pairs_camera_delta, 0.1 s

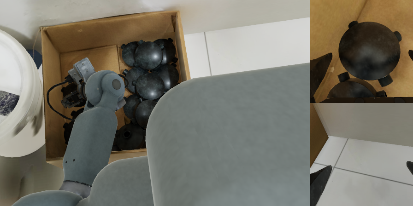R 365 -74 1057, -32 -60 74, 92 -39 9, 101. L -244 -33 1230, -41 1 91, 77 -53 35, 101. Camera 1245, 0 -24 -97

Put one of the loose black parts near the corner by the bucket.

L: position x=-8 y=+1 z=+17 rotation rx=-0.2 ry=-0.7 rz=+0.7
